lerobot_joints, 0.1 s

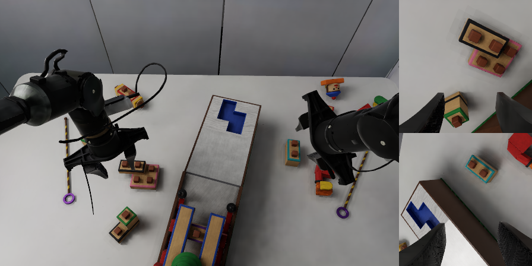R joints 26 72 -50 -11 45 98, 285 -205 197, 48 9 -87, -80 -37 -48, 50. L joints -19 97 -62 -9 63 -40, 269 185 110, -8 -9 -99, 45 -89 4, 49. Camera -35 5 665, 58 1 -81, 1 -100 0
{"right_j1.pos": 25.8, "right_j2.pos": 72.0, "right_j3.pos": -50.0, "right_j4.pos": -10.7, "right_j5.pos": 44.9, "right_j6.pos": 98.3, "right_grip.pos": 53, "left_j1.pos": -18.9, "left_j2.pos": 97.4, "left_j3.pos": -62.5, "left_j4.pos": -9.2, "left_j5.pos": 62.8, "left_j6.pos": -39.9, "left_grip.pos": 53}

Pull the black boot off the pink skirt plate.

{"right_j1.pos": 25.8, "right_j2.pos": 72.0, "right_j3.pos": -50.0, "right_j4.pos": -10.7, "right_j5.pos": 44.9, "right_j6.pos": 98.3, "right_grip.pos": 53, "left_j1.pos": -11.9, "left_j2.pos": 100.1, "left_j3.pos": -64.2, "left_j4.pos": -15.5, "left_j5.pos": 60.9, "left_j6.pos": -58.8, "left_grip.pos": 53}
